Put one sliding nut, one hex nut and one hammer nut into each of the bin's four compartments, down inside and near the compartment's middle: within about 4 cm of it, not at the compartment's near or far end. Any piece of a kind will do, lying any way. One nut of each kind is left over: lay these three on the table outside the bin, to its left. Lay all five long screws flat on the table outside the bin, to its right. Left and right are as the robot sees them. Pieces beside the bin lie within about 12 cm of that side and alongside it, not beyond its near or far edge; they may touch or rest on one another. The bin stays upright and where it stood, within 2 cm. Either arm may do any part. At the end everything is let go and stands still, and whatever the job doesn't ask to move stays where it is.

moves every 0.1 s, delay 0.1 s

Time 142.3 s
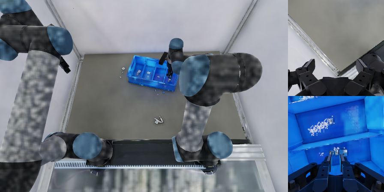C562 R537729412500600499547501588024 L401642364502600501577499436085

R494476484501524500505
R491478478501523500500
R491479478501524500500
R492479477500523500500
R492479477500524500500
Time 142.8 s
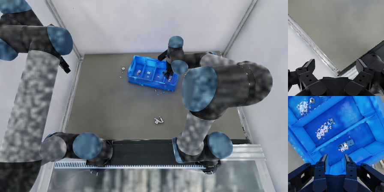C562 R534718403500600500578500563035 L401642364502600501577499436085

R492479476500524500500
R491479476500524500500
R492480476500523500500
R492480476500523500500
R492480475500524500500
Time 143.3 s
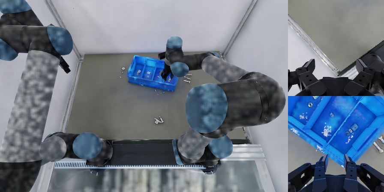C562 R530710393500600500595500531035 L401642364502600501577499436085

R491480475500524500500
R492480476500524500500
R492480476500523500500
R492480476500524500500
R491480476500523500500
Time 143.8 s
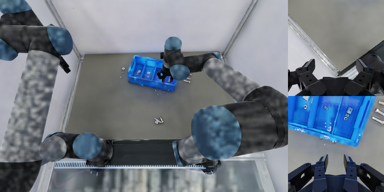C562 R527701382500600500600500494035 L401642364502600501577499436085

R492480476500524500500
R492480476500523500500
R492480475500524500500
R491480475500523500500
R495487484500515500500
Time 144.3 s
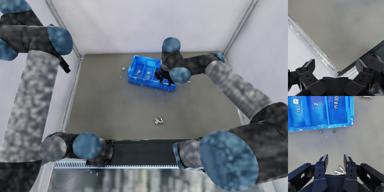C562 R523693371500600500591500459035 L401642364502600501577499436085

R498494493500507500500
hold
hold
hold
hold
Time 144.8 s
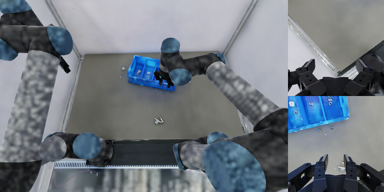C562 R522692369500600499589500453035 L401642364502600501577499436085

R496505496
R486522485500502500500
R473546466500505500500
R465566446500508500500
R465575429500509500500
R472574420500509500500
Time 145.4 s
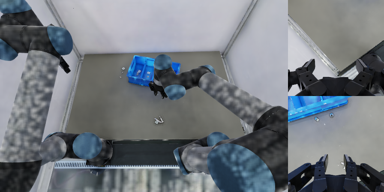C562 R513708356500600500585500448035 L401642364502600501577499436085

R482566419500508499500
R492552430500506499500
R498533452500504500500
R501515478
R500504494
